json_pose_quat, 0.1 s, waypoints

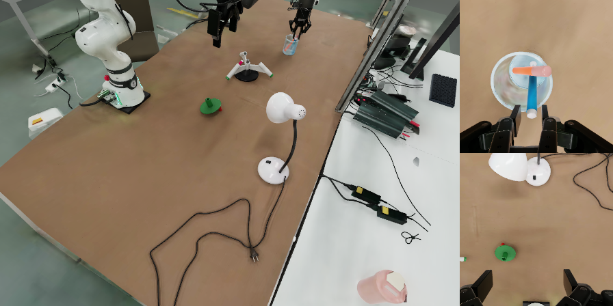R 548 -560 517, -3 5 -100, 0 -100 -5, 88. L 568 368 128, 2 -5 -100, 91 42 0, 30. Camera 862 -1159 882, -23 54 -81, 88 48 7
{"right": {"position": [0.548, -0.560, 0.517], "rotation": [0.026, -1.000, -0.001, 0.017], "gripper": 0.088}, "left": {"position": [0.568, 0.368, 0.128], "rotation": [0.023, 0.538, 0.843, -0.017], "gripper": 0.030}}

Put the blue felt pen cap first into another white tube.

{"left": {"position": [0.569, 0.367, 0.114], "rotation": [0.026, 0.540, 0.841, -0.018], "gripper": 0.027}}
